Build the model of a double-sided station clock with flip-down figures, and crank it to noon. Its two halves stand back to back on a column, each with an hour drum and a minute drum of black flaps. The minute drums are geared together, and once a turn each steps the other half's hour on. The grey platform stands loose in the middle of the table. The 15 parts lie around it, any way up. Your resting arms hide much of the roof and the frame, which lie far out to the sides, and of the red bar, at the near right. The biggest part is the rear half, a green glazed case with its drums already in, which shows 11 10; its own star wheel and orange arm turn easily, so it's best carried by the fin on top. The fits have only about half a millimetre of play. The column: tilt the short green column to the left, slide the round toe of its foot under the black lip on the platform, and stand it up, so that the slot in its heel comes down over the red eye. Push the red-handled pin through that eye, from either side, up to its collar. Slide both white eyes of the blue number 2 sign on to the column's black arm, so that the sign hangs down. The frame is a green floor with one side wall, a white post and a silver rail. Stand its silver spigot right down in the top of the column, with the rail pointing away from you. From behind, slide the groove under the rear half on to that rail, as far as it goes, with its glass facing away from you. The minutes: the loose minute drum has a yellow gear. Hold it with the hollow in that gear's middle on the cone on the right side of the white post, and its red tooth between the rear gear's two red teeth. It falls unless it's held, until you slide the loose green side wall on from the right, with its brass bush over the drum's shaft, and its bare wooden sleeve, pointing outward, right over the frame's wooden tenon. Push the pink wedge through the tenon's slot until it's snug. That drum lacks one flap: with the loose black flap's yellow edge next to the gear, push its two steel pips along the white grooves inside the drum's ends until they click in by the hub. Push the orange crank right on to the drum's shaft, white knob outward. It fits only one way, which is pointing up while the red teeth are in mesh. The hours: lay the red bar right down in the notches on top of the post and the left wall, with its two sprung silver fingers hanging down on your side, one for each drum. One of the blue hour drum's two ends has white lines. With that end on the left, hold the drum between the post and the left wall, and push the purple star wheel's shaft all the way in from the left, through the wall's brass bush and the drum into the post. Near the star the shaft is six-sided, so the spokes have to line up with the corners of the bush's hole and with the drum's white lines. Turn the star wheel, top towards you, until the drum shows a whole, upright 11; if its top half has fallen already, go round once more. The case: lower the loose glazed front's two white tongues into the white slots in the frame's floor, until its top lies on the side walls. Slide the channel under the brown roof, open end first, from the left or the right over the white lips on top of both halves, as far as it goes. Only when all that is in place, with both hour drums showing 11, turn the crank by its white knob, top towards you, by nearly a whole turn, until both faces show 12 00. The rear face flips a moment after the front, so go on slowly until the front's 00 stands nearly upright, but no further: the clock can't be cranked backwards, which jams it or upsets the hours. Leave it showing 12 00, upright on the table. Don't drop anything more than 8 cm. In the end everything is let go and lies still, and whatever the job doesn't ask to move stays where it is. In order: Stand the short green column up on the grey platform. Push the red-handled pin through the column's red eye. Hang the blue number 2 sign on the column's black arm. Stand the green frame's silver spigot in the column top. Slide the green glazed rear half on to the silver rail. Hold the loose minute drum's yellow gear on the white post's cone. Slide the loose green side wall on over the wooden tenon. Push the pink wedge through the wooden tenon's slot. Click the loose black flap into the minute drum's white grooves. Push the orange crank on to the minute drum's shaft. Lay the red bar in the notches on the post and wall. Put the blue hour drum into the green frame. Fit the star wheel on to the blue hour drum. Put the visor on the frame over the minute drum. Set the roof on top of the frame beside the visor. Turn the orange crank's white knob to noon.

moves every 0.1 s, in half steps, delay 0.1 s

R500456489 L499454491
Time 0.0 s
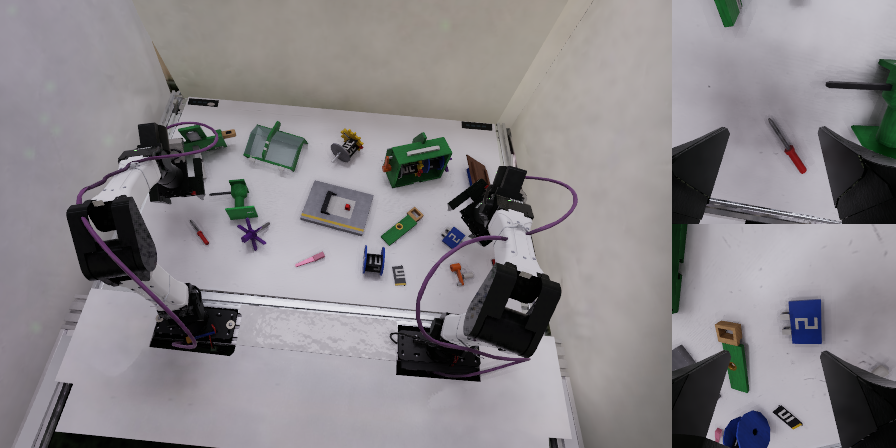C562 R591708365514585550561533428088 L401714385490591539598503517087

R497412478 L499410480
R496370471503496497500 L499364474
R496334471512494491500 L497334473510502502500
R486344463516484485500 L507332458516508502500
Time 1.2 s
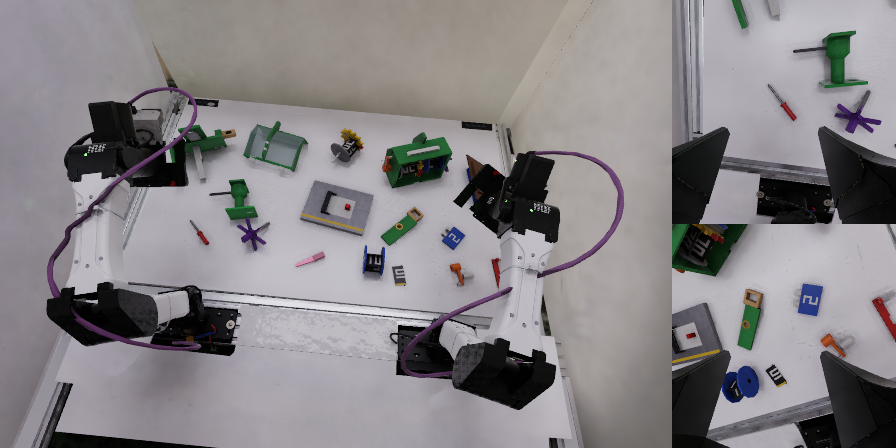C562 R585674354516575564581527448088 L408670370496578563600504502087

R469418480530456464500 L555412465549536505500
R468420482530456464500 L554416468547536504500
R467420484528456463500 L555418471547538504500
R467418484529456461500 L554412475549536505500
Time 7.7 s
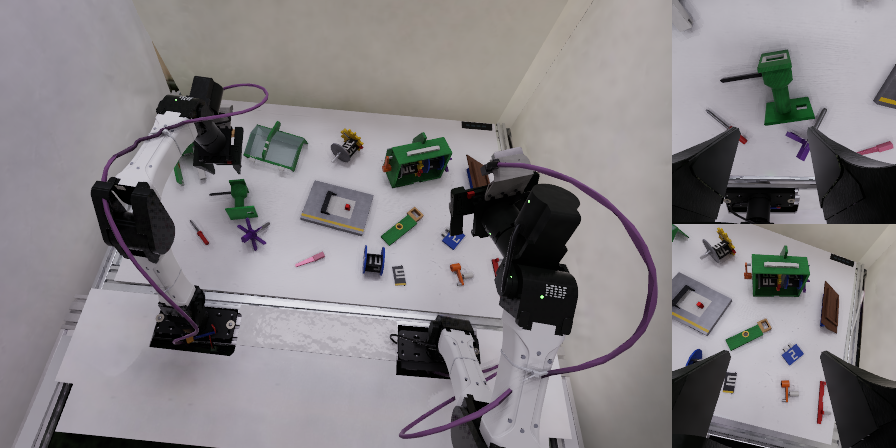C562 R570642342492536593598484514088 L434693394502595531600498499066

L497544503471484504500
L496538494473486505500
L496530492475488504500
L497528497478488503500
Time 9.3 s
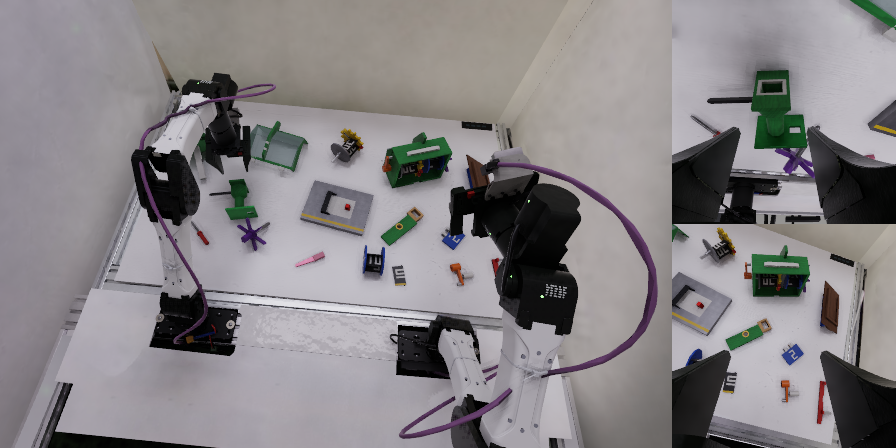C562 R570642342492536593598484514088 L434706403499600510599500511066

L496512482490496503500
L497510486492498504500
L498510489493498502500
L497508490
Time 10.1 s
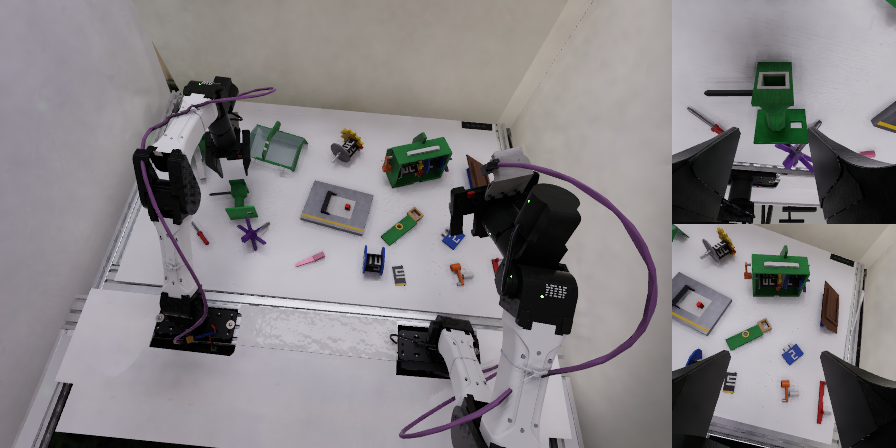C562 R570642342492536593598484514088 L434707401498600504599501513066

hold
L499512502
L497522501
L499532504
L500532513
L501530520509500499500
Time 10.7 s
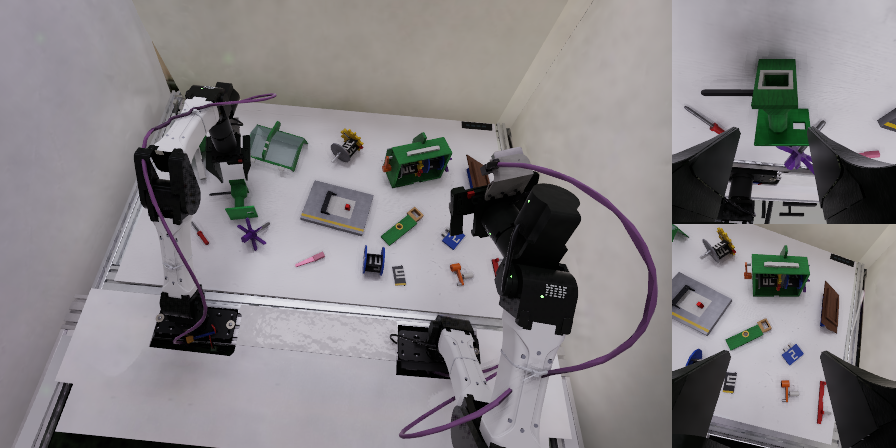C562 R570642342492536593598484514088 L434710398498600500599502513066

L503530522511500500500
L503530520511500500500
L503530522511502500500
L503526522511502500500
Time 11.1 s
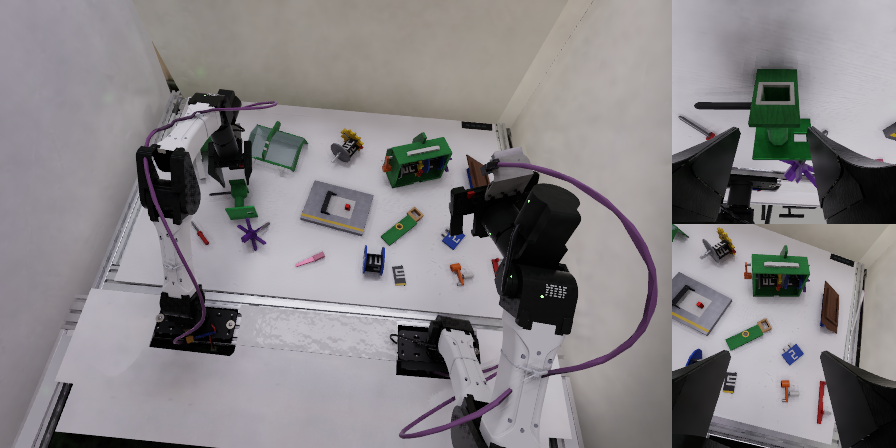C562 R570642342492536593598484514088 L433716398498600500599502513066

L503522522511502500500
L503520520509500499500
L503520520509500499500
L501520520509502499500
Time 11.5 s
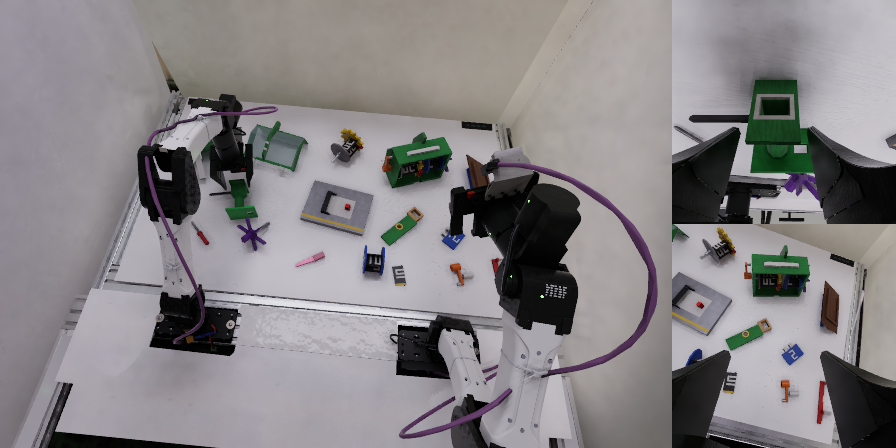C562 R570642342492536593598484514088 L434719399498600501599502513066

L502520518506502500500
L502518518506502500500
L502512518506500500500
L503506516506500500500
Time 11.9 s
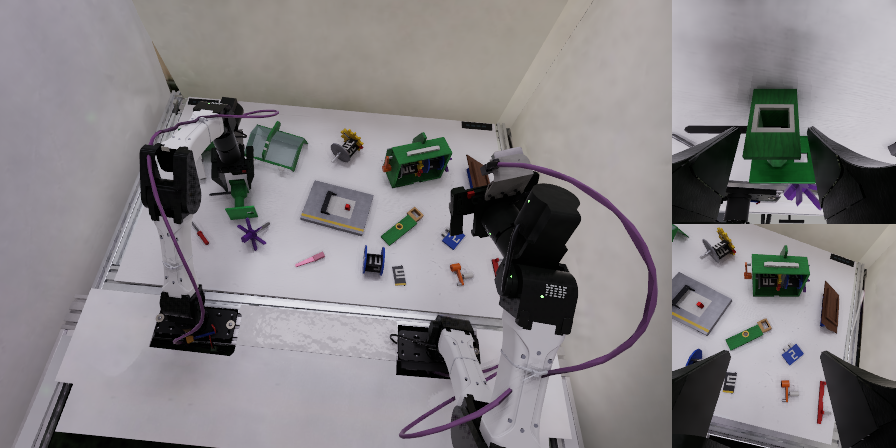C562 R570642342492536593598484514088 L434722399498600501599502513066

L502502513506500500500
L502502511506502500500
L502500511506502500500
L502500511506502500500
L501498509
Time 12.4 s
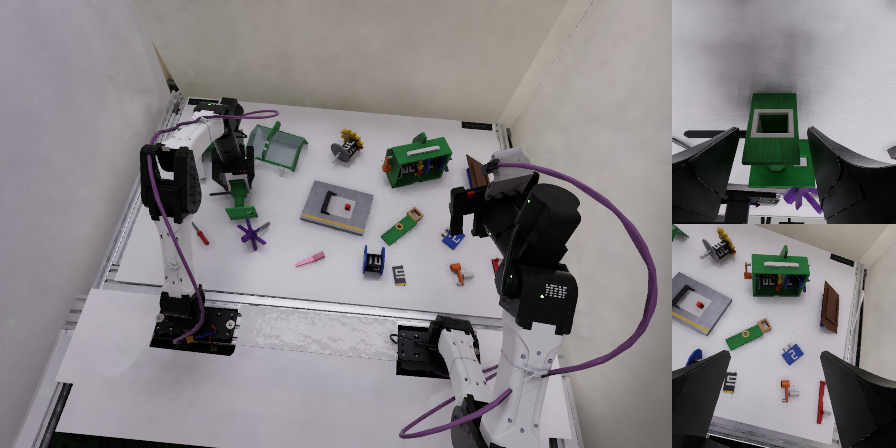C562 R570642342492536593598484514088 L434723400498600502599502513066

L501498509
L501498504
L501496503
L499496502
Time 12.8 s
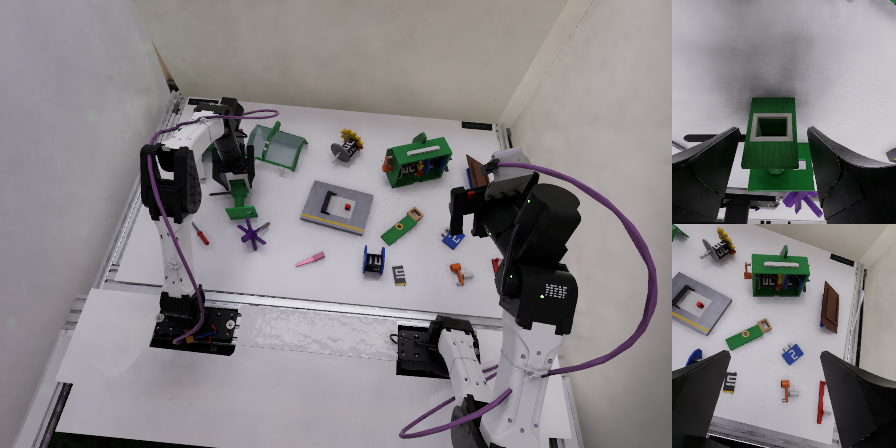C562 R570642342492536593598484514088 L434723401498600504599501513066

L500494500
L500496500
L500496500
L500496500
L500496500
L500496500
L500496500
L502496501
L502496501
L502496501
L502496501
L502496501
L502496501
L500496500
hold
L499496502
L500494500
L500490500
L499490502
L500490500
L500490500
L500490500
L499490502
L499490502
L499492502
L499492502
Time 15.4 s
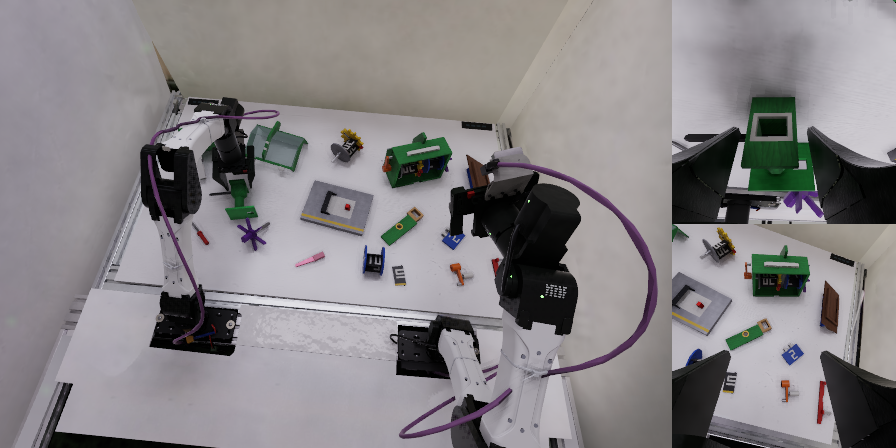C562 R570642342492536593598484514088 L434723401498600504599502512066

L499494502
hold
hold
hold
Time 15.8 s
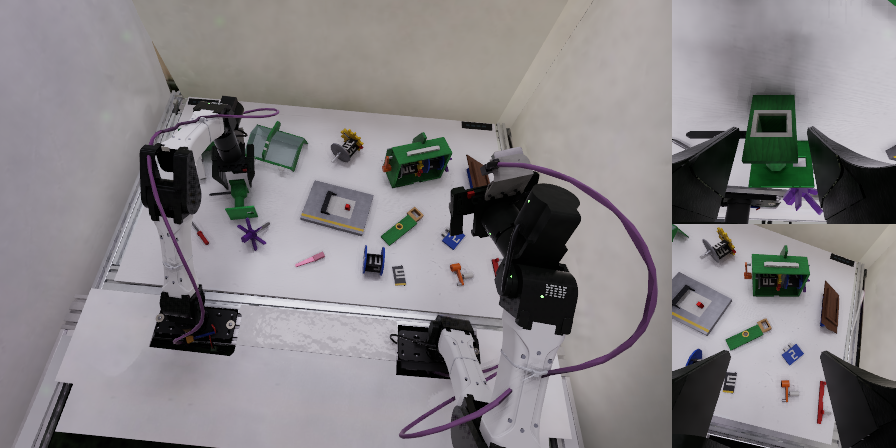C562 R570642342492536593598484514088 L434722401498600504599502512066

hold
L500502500500498500460
L500502500500498500460
L500502500500498500460
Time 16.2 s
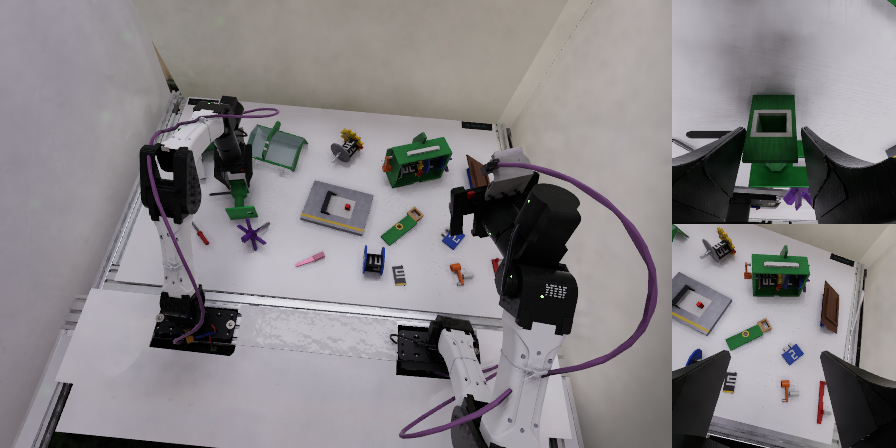C562 R570642342492536593598484514088 L434722401498600504599502512049

L500502500500498500460
L500502500500498500460
L500502500500498500460
hold
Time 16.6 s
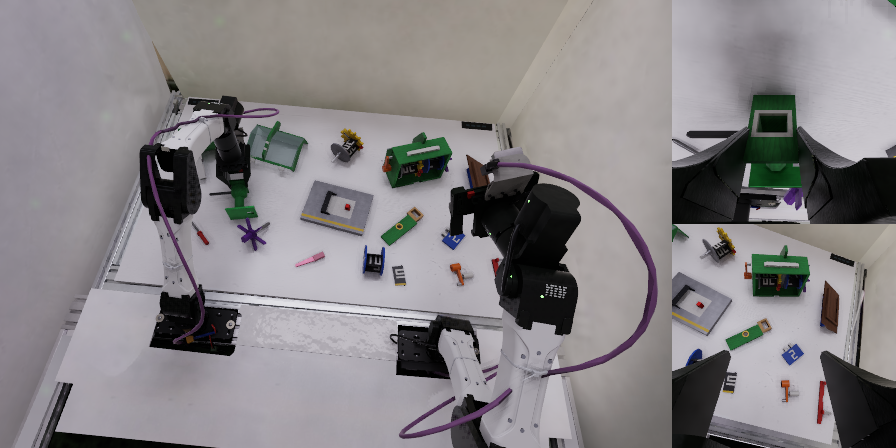C562 R570642342492536593598484514088 L434722401498600504599502512044

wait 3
R489524513495498515500 L502472501
R480548527489496530500 L504444501502500501490
R472562537486494540500 L521422512511502500490
R468552542491494543500 L539416516518504498490
R466532541497494539500 L549422511518506498490
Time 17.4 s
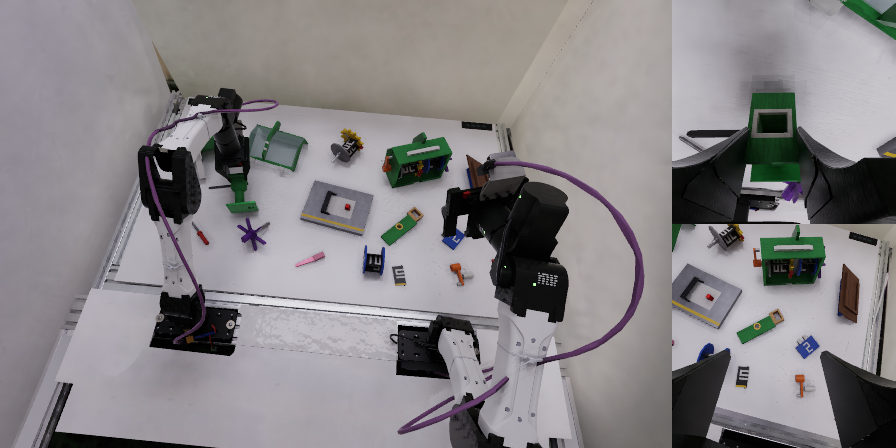C562 R568651344488544589599496515088 L434717405497599510599501513044

R465522538501494539500 L564422506523506495490
R467518539503494539500 L572422507530504494490
R467522539501492539500 L572424507532502493490
R466526541500492540500 L575424506539502493490
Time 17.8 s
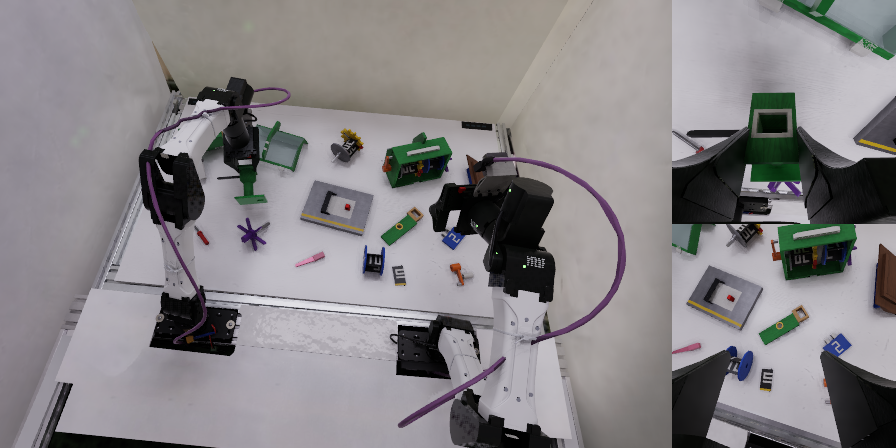C562 R565660349479547586598515515088 L444707406499598521600499509044

R465528543500492540500 L573432503539500491490
R467522539501492539500 L565446502537500492490
R465526543501492543500 L561454509543500488490
R462530548500492547500 L553458519550500484490
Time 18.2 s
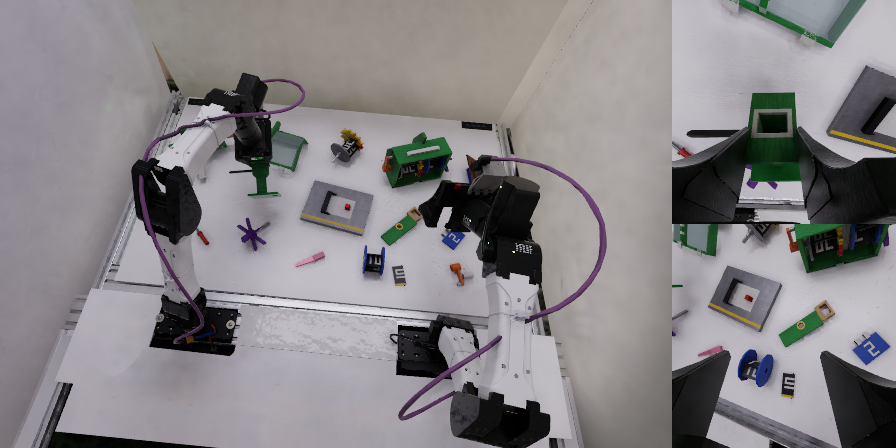C562 R561668354470548582593533515088 L454697404502593536600495506044

R458540551498492552500 L544464526557502482490
R456542552497492554500 L542460536564502481490
R455538554499492555500 L546456542569504478490
R455534554499492555500 L553452547572504477490
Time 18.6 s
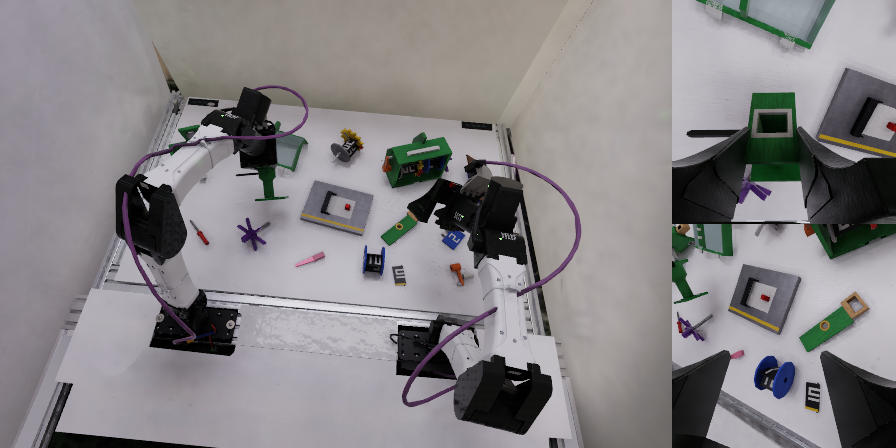C562 R557681360459548577583556509088 L458697401506585553599490503044

R454526556504490554500 L564448540575504476490
R454526556503490556500 L572442537575504474490
R453526553503490556500 L579434528578504473490
R451524553504490554500 L582426525579502471490
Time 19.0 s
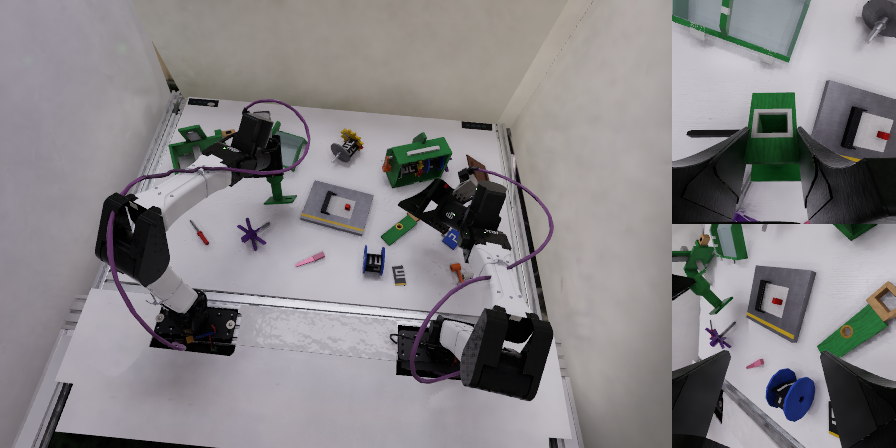C562 R552694367448543573565576502088 L464698399513570570599485496044

R451520553506488555500 L588418521581500470490
R453518553506488555500 L588414517582500468490
R465496538511490540500 L584408513582498466490
R475470523516492525500 L581402510583496464490
